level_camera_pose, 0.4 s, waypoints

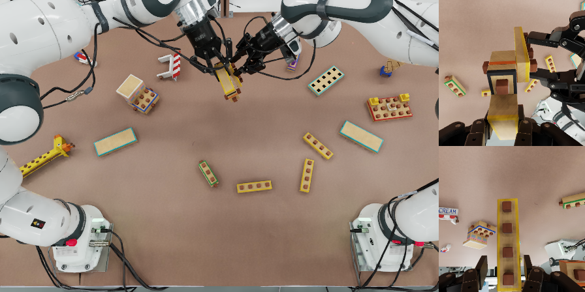R 41 769 568, -72 65 -24, 27 -5 -96, 50. L 1 721 507, 45 78 -43, 89 -36 27, 32. Camera 1038, -1 94 35, 100 1 0
R510692392428565476527495404050 L500680377545578457589464527032

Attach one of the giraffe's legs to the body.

R515687393428565476528495404050 L500680377545578457589464527000
